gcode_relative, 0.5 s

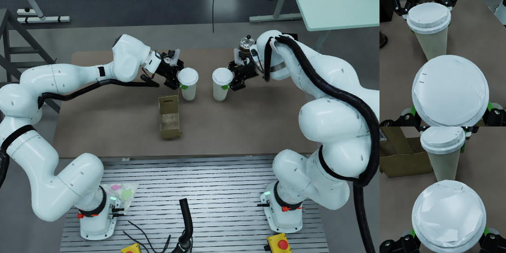R 483 -163 127, 2 81 -59, 100 -3 0, 78. L 484 -3 132, -16 -79 -59, -98 20 0, 80. Camera -222 -8 1124, 43 0 -90, -3 -100 -1

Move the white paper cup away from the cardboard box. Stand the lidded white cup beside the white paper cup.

T1 G91 G1 X1.9 Y0.4 Z3.6 A0.0 B-0.1 C-0.1 S38.0
T2 G91 G1 X1.9 Y0.9 Z3.3 A0.0 B0.0 C0.0 S39.8
